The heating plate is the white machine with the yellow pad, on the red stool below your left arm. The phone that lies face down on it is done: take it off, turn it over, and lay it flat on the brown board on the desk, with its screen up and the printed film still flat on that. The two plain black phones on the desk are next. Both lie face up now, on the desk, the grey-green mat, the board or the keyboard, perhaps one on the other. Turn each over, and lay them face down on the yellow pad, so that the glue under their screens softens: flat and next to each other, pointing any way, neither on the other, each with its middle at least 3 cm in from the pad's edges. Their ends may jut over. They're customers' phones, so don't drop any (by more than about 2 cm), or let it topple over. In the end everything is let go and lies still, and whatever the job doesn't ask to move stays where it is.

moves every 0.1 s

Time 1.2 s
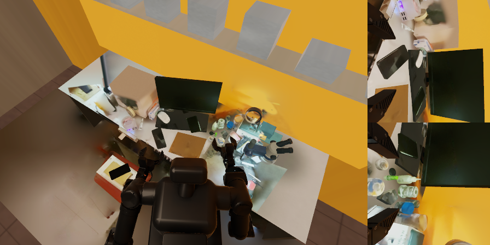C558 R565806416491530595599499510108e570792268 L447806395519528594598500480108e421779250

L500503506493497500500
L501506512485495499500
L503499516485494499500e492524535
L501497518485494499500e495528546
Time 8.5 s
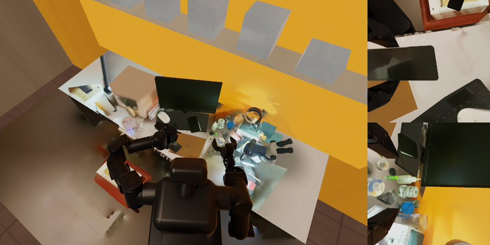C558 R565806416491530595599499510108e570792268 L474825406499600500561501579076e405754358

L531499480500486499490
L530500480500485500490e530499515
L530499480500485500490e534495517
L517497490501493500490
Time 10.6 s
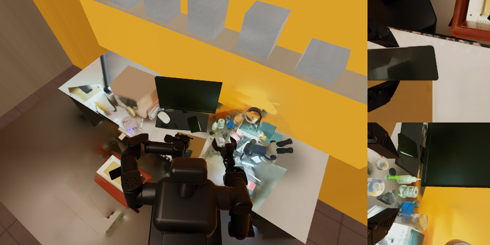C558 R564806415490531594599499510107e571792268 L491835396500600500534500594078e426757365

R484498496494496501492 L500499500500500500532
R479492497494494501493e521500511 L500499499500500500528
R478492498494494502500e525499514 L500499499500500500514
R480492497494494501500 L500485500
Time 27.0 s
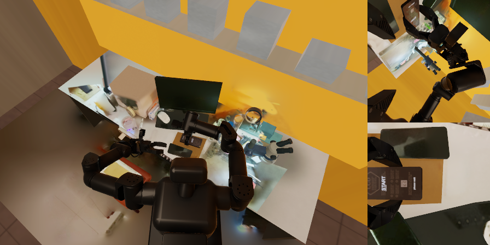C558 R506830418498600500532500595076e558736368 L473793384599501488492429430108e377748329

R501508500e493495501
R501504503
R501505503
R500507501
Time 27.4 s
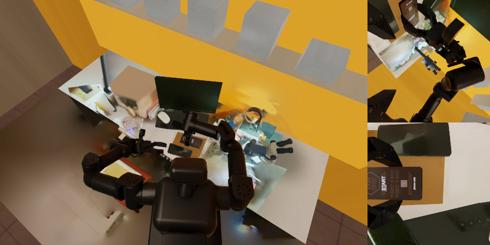C558 R507833419499600500532500595076e556736368 L473793384599501488492429430108e377748329

R499508500
R499508500
R500506500
R500503500
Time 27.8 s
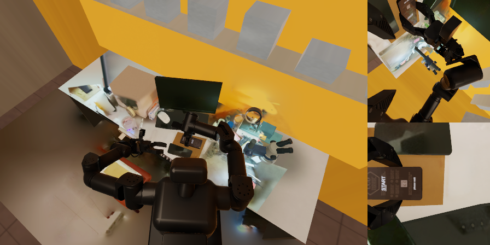C558 R506835419500600501532499595076e555737368 L473793384599501488492429430108e377748329

R500502500
R500502500
R500502500
R500502499
R500502499
R500502499
R500502499
R500502499
R500502499
R500502499
R500502499
R500502498
R500501498500500500533
R500501499500500500533
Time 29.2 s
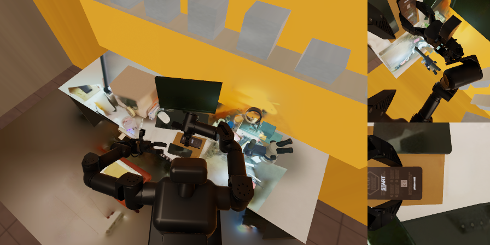C558 R506835419500600501532499595087e555737368 L473793384599501488492429430108e377748329

R500500498499500500528
R500498500500500500513
R500479503
R500460504501502500500
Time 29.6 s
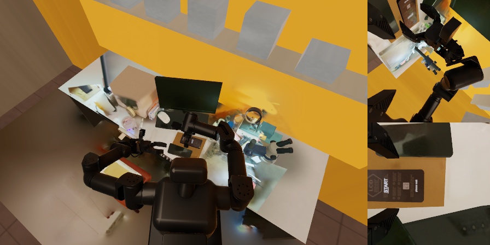C558 R507831418500600500532500595108e556736368 L473793384599501488492429430108e377748329

R501459513503506502500
R502469518505510503500
R505484521505514504500
R504493522505516506500e503500500
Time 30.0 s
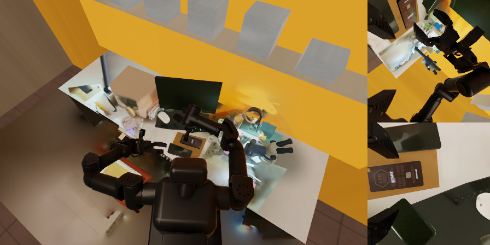C558 R507822425496600507546496589108e558733369 L473793384599501488492429430108e377748329

R506498521504518506500e503501500
R509495526505518505500
R506496524505517505500
R505498521504517506500
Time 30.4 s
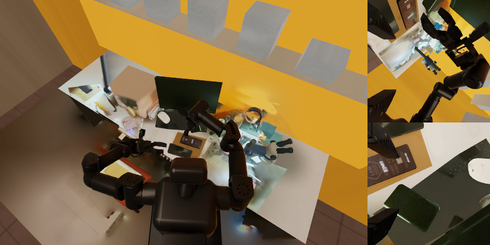C558 R511821436492598516567493574108e558735369 L473793384599501488492429430108e377748329

R504498521504517506500
R503497522504518506500
R503498521504517506500e501500500
R503498522505517506500e504500500
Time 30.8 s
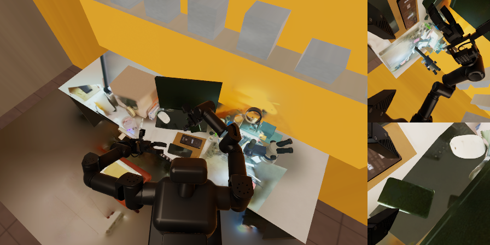C558 R512820444489596525584495554108e558738368 L473793384599501488492429430108e377748329

R509497516504510502500
R505497512502509503500
R503498514503511503500
R503498514503510503500
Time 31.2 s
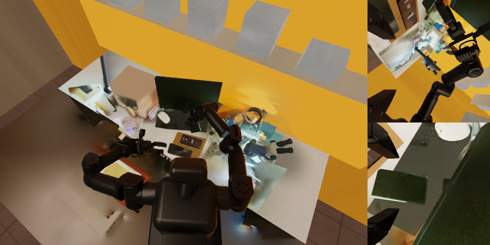C558 R514819451490595531591496541108e559739368 L473793384599501488492429430108e377748329

R500499506501505502500
R500498506501505502500
R500498507502506502500
R501498507502505502500
